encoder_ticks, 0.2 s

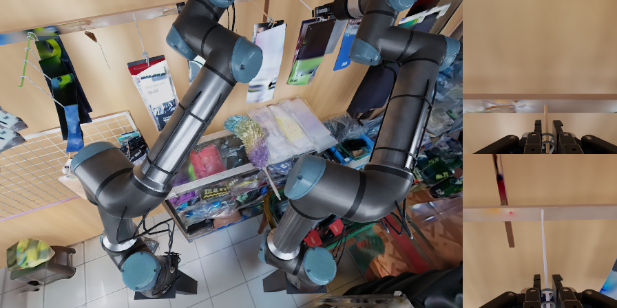R joints 66 -79 54 -114 -54 153, 728 -317 695, 80 28 -53, 33 -94 0, 17. L joints 45 -72 37 -89 -40 132, 682 95 729, 80 28 -53, 33 -94 0, 16. Camera -97 7 1092, 54 -2 -84, -3 -100 1
2794,1153,2661,750,1435,3792,17,2560,1227,2466,1038,1591,3551,16

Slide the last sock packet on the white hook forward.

2783,1136,2682,751,1442,3784,12,2510,1173,2524,1084,1617,3485,12
